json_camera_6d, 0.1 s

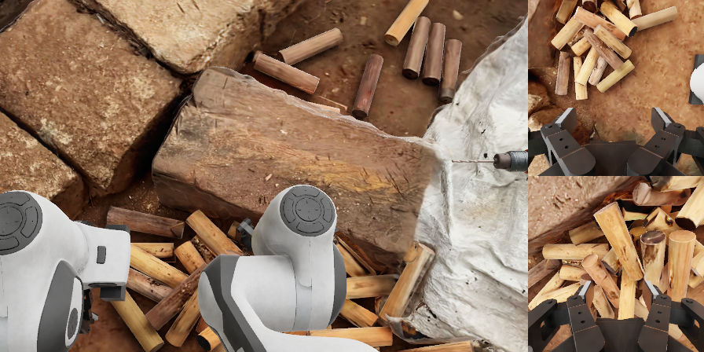R -1 147 1163, -16 32 93, 71 69 -11, 56. L -243 154 1001, 3 33 94, -1 94 -33, 85. Camera 1326, 0 -33 -94
{"right": {"position": [-0.001, 0.147, 1.163], "rotation": [0.683, -0.645, 0.342, 0.712, 0.693, -0.114], "gripper": 0.056}, "left": {"position": [-0.243, 0.154, 1.001], "rotation": [1.000, -0.004, -0.027, -0.005, 0.943, -0.333], "gripper": 0.085}}

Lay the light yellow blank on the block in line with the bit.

{"right": {"position": [-0.030, 0.175, 1.155], "rotation": [0.708, -0.613, 0.352, 0.680, 0.726, -0.104], "gripper": 0.056}, "left": {"position": [-0.243, 0.154, 1.001], "rotation": [1.000, -0.004, -0.027, -0.005, 0.943, -0.333], "gripper": 0.085}}
